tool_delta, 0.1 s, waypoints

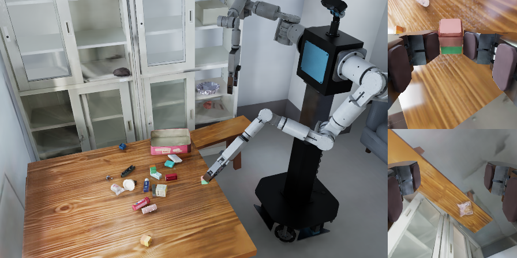R 260 1136 2149, 0 100 1, -38 1 -92, 101. L 67 1259 1381, -66 67 -32, 29 63 72, 36. Base. Camera 1367, 0 56 83, 100 0 0

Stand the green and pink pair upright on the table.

R500500500 L515523517502504433499 B500500500
